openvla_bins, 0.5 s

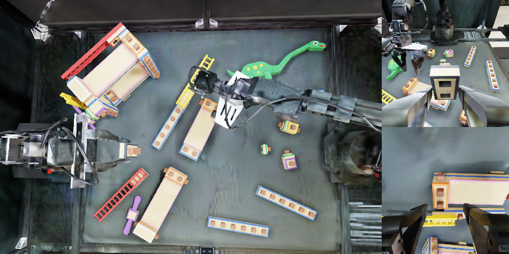R 83 -62 761, -28 7 96, -42 89 -19, 52. L -147 53 574, 94 5 34, -2 100 -10, 30. Camera 862, -6 -10 -99

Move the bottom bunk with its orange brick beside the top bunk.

129 125 138 121 138 130 225 128 128 128 128 128 128 0
